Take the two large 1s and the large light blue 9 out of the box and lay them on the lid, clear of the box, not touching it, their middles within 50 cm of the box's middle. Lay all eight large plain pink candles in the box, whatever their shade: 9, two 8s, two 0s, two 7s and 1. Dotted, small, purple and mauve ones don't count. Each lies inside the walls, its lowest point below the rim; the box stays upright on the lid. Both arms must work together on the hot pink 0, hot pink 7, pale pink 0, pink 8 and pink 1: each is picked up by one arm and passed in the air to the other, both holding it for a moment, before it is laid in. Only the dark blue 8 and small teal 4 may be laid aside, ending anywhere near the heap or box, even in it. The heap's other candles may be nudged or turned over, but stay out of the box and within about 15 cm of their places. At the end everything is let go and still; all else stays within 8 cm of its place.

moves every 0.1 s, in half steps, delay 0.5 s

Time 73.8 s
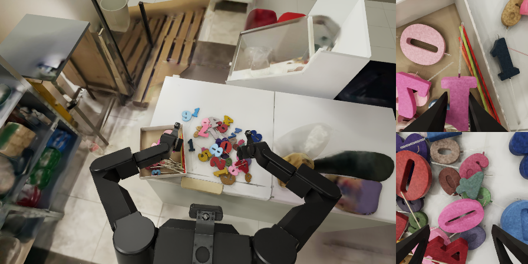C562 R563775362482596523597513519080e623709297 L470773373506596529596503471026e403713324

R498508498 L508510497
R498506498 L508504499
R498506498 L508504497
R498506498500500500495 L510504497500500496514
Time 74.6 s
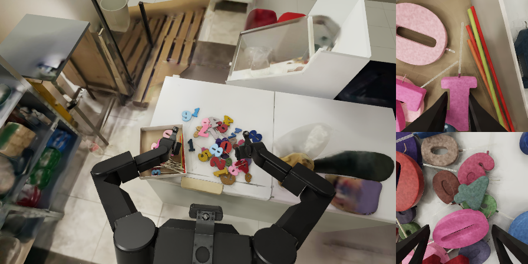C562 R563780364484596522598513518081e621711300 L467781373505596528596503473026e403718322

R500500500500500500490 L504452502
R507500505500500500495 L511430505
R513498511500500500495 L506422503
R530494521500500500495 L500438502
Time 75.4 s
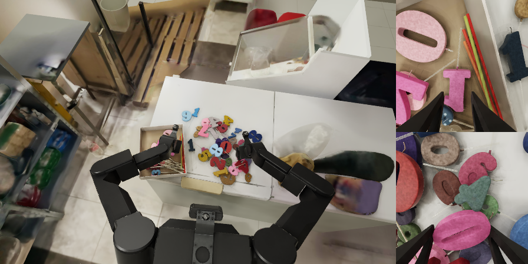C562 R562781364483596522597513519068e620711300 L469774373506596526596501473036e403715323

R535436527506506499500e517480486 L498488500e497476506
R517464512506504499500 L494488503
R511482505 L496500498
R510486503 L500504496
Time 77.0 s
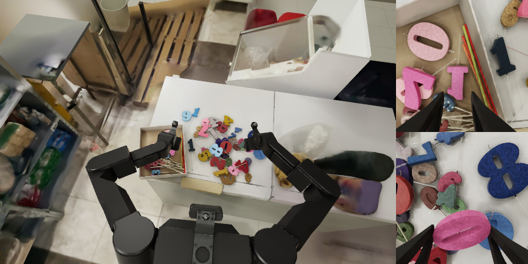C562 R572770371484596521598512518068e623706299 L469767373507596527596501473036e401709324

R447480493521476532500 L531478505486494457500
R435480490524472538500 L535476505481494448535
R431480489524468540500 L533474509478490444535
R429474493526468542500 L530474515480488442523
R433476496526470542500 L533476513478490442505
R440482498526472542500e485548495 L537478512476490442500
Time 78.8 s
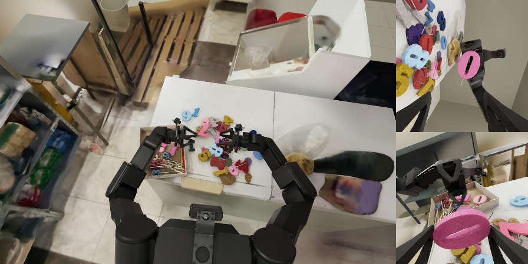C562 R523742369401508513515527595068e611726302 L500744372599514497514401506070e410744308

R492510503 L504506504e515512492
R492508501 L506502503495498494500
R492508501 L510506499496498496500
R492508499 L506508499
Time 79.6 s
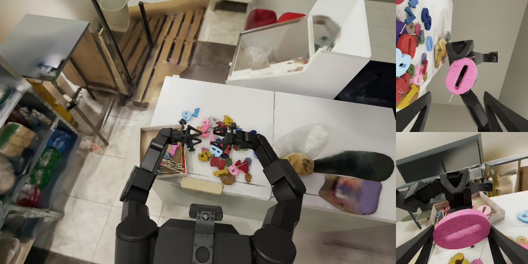C562 R517742371401501510510525596068e603729306 L507743372600503498503401511070e421752306

hold
hold
L510500499
L520498498502500500500
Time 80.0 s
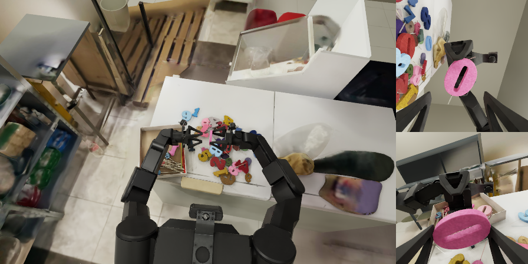C562 R516742371401501510510526596068e603729306 L507743372600502498502401512070e422753305

L538496498
L552494497504502498500e549514507
L548494497e549514505
L540486496502502496500
L518494500
L512496503
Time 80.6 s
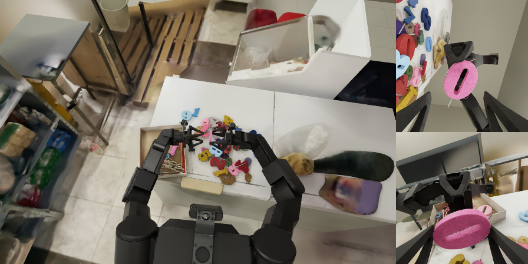C562 R516743371401501510510526596068e602729306 L509744372600502499502401512070e424754305

L510496499
L508494499
L502496502
L502496502
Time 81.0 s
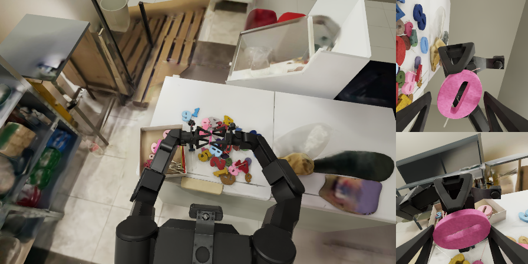C562 R516743371401501510510526596068e602730306 L518744371600501498501401511070e431756306

L504496502502502500495
L504494502502502500495
L504496502500502500490
L504496498500502500490
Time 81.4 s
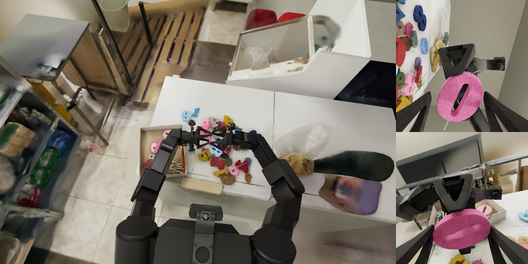C562 R516743371401501510510526596068e602730306 L518744372600501499502401511070e432756306

L504498498500500500490
L502498498500500500490
L502498496500502500490
L502500498500502500490
L502500498500500500495
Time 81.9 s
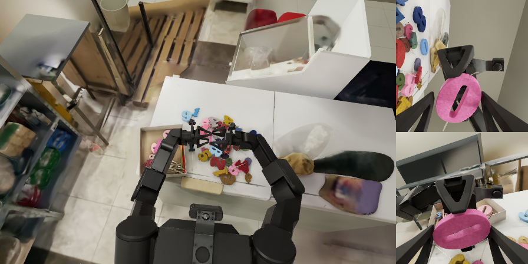C562 R516743371401501510510526596068e602730306 L519743372600501499502401510059e432756306

L502500500500500500495
L502500498500502500495
L502500498500500500505
hold
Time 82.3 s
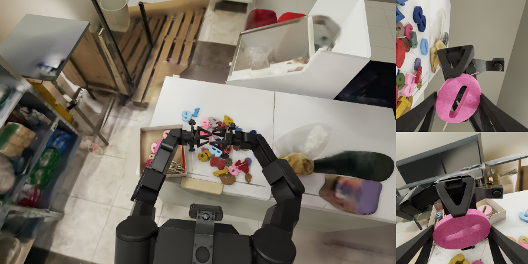C562 R516743371401501510510526596068e602730306 L519743372600502498502401511054e432756306

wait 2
R502500500500498498514
R502498500500500500514
R512498501500500500510
R520498496 L494498505
R550502493501498492500 L484498504
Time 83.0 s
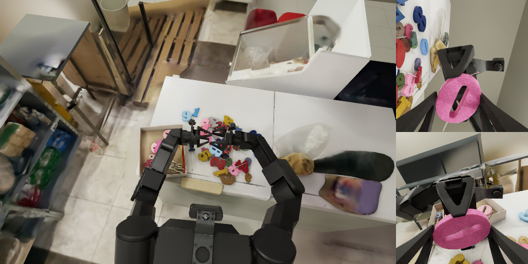C562 R516743371401501510510526596068e602730306 L519743372600502499502401511054e432756306

R577506490502500484500 L474500505
R591516483506496461495 L443506512501498514500
R579514470511488445495 L413512519503498526500
R548504459512480441490 L377522534509496549500
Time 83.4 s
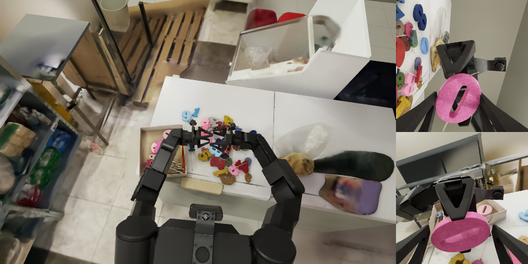C562 R516743371400501510510526596081e603729306 L520744372600502498502401511054e432756307

R530502455512480441490 L364526544510494565500
R524510453512480439490 L369522539511496569500
R527510449512478439490 L375524534511498569500
R528510453510478441490 L377528534509498569500
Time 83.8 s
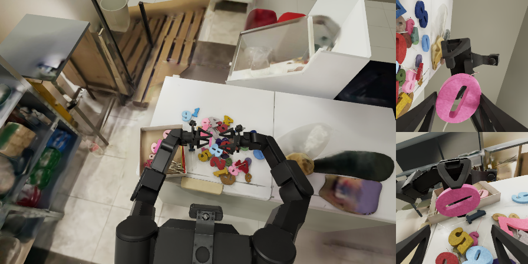C562 R529748368402520507512523596077e610724304 L517745371600505496506401513054e430754307

R528510453510480441490 L375528536507498572500
R528512455510480439490 L371528537505498570500e447390531
R529512451512478439490e503464508 L367530539505496570500e457392528
R530516453512478439490e495470513 L353536540505492574500
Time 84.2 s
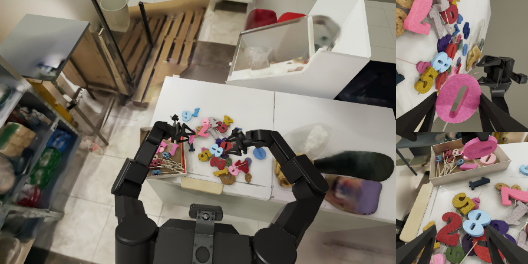C562 R536751361419559499508513599062e617711304 L493751378589546500546412509054e412741312

R523520451508478443490 L359534538505492570500
R520536458507480449490 L373536533504494564500
R508548463508480457490 L380536530502492560500e500436522
R499548470502486476490e476482524 L411534519500492538500e500452516
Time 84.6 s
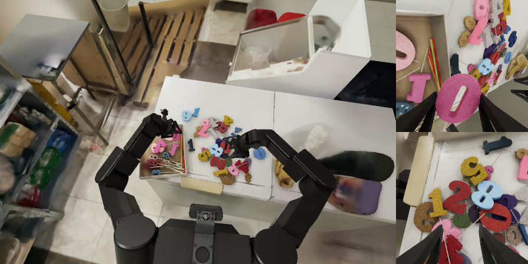C562 R542755354454588496500505600045e618701306 L472757384557582502582443503054e403723319

R492538481497492494490e484480518 L437528512500494520500
R506514495501496494490 L458514506501494508500
R502496502502500498491 L468508499498494504500
R502496500502498498494 L476502500
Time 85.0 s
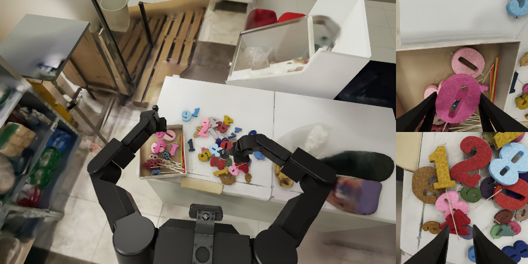C562 R549762348493600500490500600028e616697309 L450764391513599507599486503054e401710324

R500496500 L476502500
R502496500 L476500500
R500496500 L476500500
L478500500
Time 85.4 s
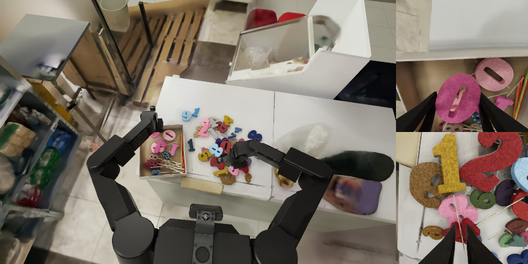C562 R548769345499600499486501599011e613696312 L443768393501600507600499504054e403705327

L484500500
L494500501
hold
hold
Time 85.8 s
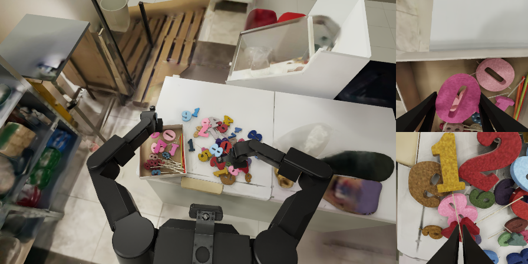C562 R549769345499600499487501599004e613696312 L443768393501600507600499505054e403705326

hold
R500508500 L500510500
R498518500 L500522500
R496538498 L502548498
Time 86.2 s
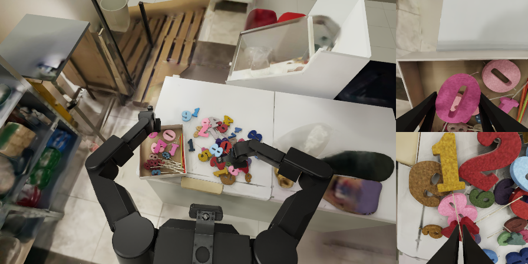C562 R549768345500600499486500599004e613695312 L440768393500600507600500507054e402705326

R496552498e487518509 L506564497
R499554494494504501500e487518507 L508558495e517514508
R508540499496504498500 L516542498e519506512
R508530503 L520524502498506502500
R508528499 L523514506
R506522499 L522510502
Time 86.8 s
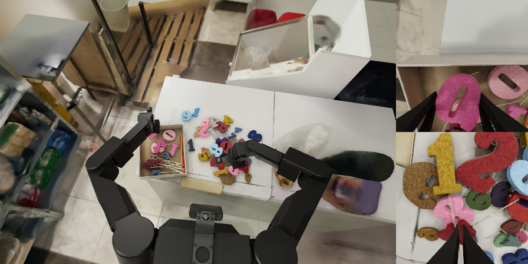C562 R547771346499600502484498599004e612696313 L437774393499600508600501507054e402707325

R506514499 L520506500
R510510499 L520504500
R514510497 L522504502
R525510493 L520504500500504500514
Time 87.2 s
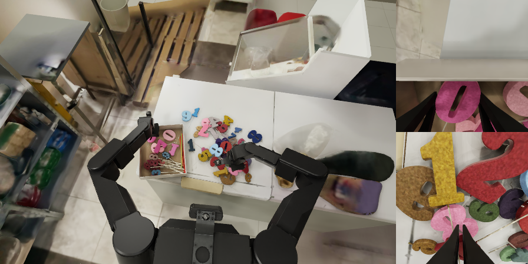C562 R547776345499600501484499599004e610698314 L436781393499600507600501508054e403709325

R535510489 L522502500500504498510
R548510497498506498500 L520490500500502498506
R551510505 L510478501
R544508516 L512448501502502500500e490464505
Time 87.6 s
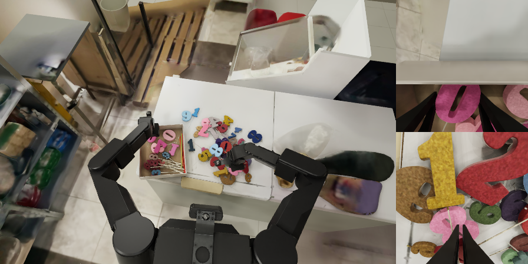C562 R547777345499600501484499599004e611699314 L436782393498600507600501508054e403709326

R545506524498506498500 L518418502506504499500e486446505
R540506522500508498500 L558414500514514503509
R534504521502508498500 L583434490518516504509
R525500514500508500500 L612468479519522506506
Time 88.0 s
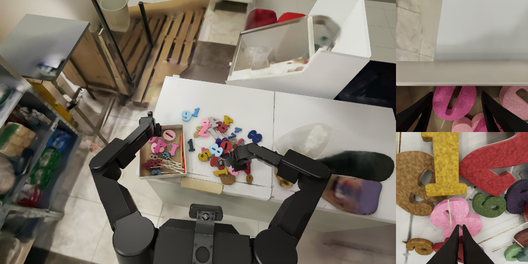C562 R551778345499600501483499599004e612698312 L437782393498600506600501508064e404708327

R521500510500508500500 L632486477518526504500
R519500506500506498500 L655490479520530504500
R515500505500506500500 L651490479520528504500
R508500501500506500540 L639490478518524504500
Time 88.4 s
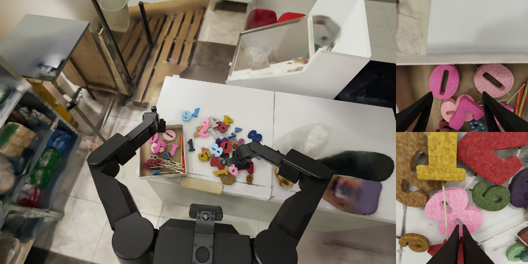C562 R555779347499600499482501598004e613698311 L446769394498599512600502506068e405702329

R504500498500506500540 L633488481520522504500
R495500490498504500540 L637488483520524504500
R488500485498504500540 L637488481520526504500
R484502483498502502540 L618508494518520504500
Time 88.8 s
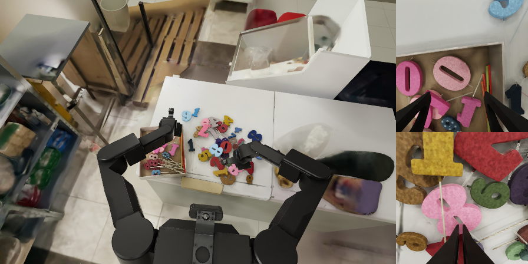C562 R556779347499600499483500598004e613698311 L468767391495597526600507493071e414704334

R484504481498500502528 L595528507515516505500
R489504487498500502512 L544540520509506505500
R491504487 L504548518e519540490
R493506489 L485530514e499528492
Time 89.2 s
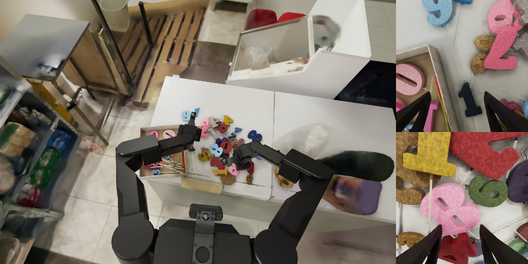C562 R555779347500600500485500599057e613698311 L493766388496592540597513481071e431706339

R495506490 L484514506496494498500
R497506490 L496498502
R497506492 L496496504
R497506492 L496496502
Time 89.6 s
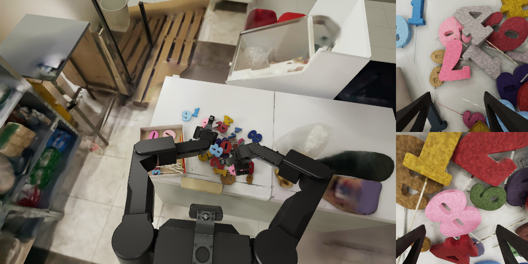C562 R554778346500600501485499599092e613698311 L511770389499587549594517471071e445709341

R497506494 L494496503
R498504496 L494498503
hold
hold
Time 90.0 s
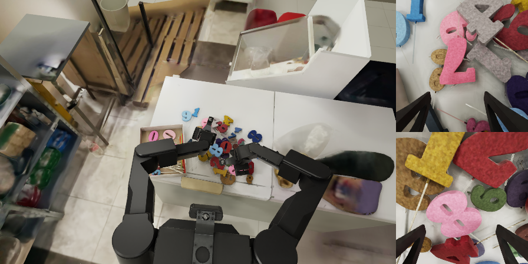C562 R553778346500600501485499599092e613698311 L510773390498587549594518472071e445713340

hold
hold
hold
hold
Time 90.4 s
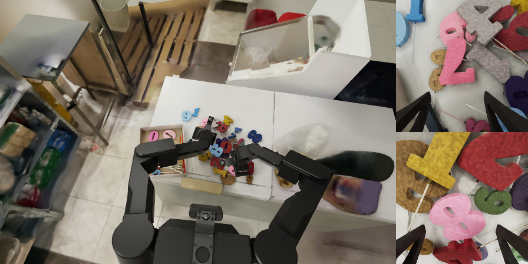C562 R553779345500600500485500599092e613699311 L510773390498588548594517472071e445713340

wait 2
R500506500 L499506506500498500500
R500512498 L499514510
R502518498498500500500 L496528517500494502500
R504518500 L492542519498492502500
R504516502500502500500 L499540512
R506516503 L507528507
R508516501 L505520508
R510514501 L505520506
R510514499 L504520498
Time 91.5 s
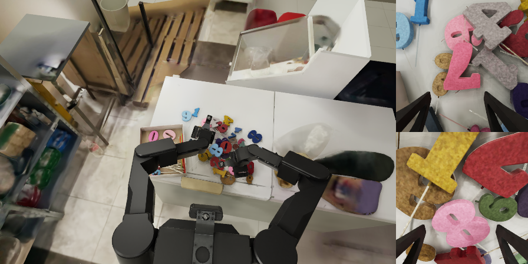C562 R551781344498600499485501599092e613700311 L508775393497587549595518475071e446714340

R510514499 L503520492
R510516499498502498495 L503520490
R510516499498502498495 L501520490
R512516499498502498490 L503520490496500502495
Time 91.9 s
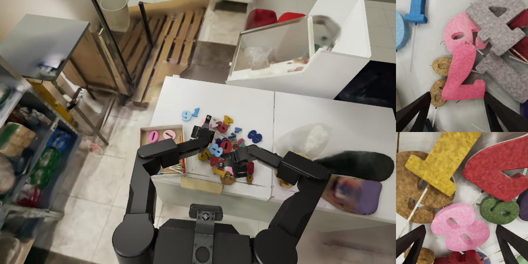C562 R551781344497600499485500599092e613701311 L508778396497587549595518475071e447716339

R512514495498502496490 L503518492498500502495
R512514495498502496490 L501516492498500500490
R504502502500500500490 L497516492498500502490
R504494500500500500490 L493516493496500502490
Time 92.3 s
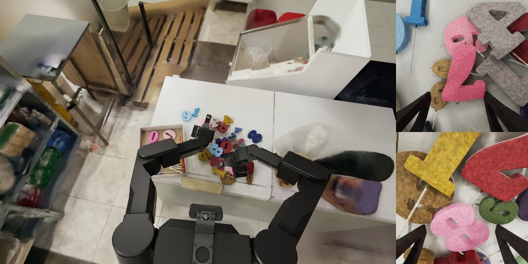C562 R551781344496600499485500599089e613701311 L508778396497587549595517476071e448716339

R504488498500500498490 L491514495496500502490
R497478492500500498495 L489504495498500502490
R491470489502500500495 L489496495498500502491
R482454482502496502495 L493472495498500502495
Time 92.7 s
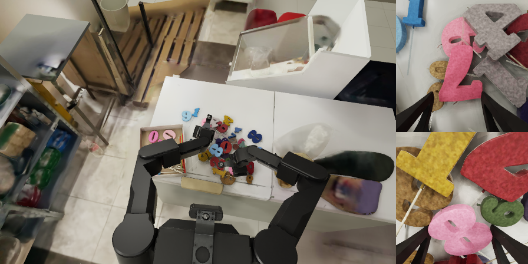C562 R551783344497600499486501599075e613702311 L509779396497587550596517476060e448716339

R482438480502498504505 L500448496
R491438493506498503500 L504436504504504500500
R498450500506498501500 L500432516508504499500
R501466506 L491460513
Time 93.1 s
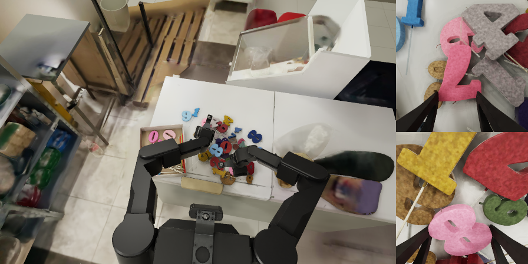C562 R552783343499600497487503599073e613702311 L509779396497587549596516476049e449716339

R499474508 L487478509
R501478508 L489484509e488498499
R501480508 L491482511e488498499
R501480508 L491484511
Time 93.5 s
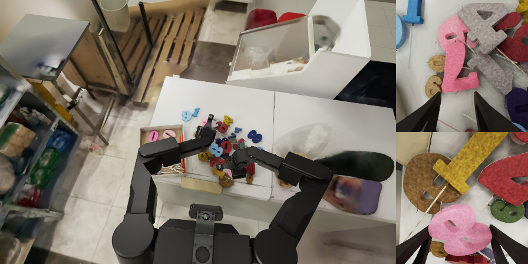C562 R549777338499600496486504599073e614699311 L511774394497589546595516475044e449713340

R501480508 L491486509
R501484506 L493486507
R500490504 L496490504
R500494504 L500492504
